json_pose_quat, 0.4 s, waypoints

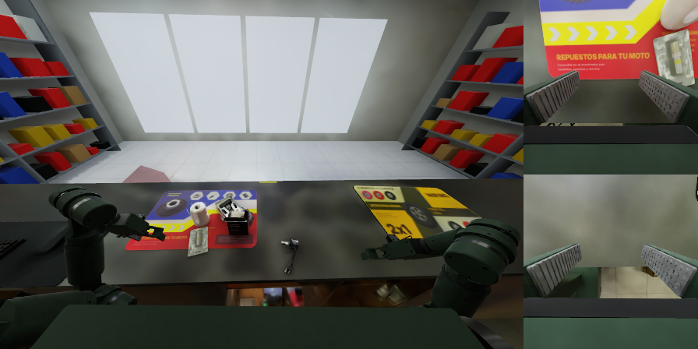R 376 -433 86, 32 2 -95, 2 -100 -1, 85. L 440 448 86, 28 3 -96, 2 -100 -2, 85. Base. Camera 106 1 661, 81 0 -59, 1 -100 1
{"right": {"position": [0.376, -0.433, 0.086], "rotation": [0.007, -0.987, -0.007, -0.160], "gripper": 0.085}, "left": {"position": [0.440, 0.448, 0.086], "rotation": [0.013, -0.990, -0.007, -0.140], "gripper": 0.085}, "base": [0.000, 0.000, 0.000]}

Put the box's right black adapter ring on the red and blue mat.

{"right": {"position": [0.376, -0.433, 0.085]}, "base": [0.016, -0.011, 0.000]}
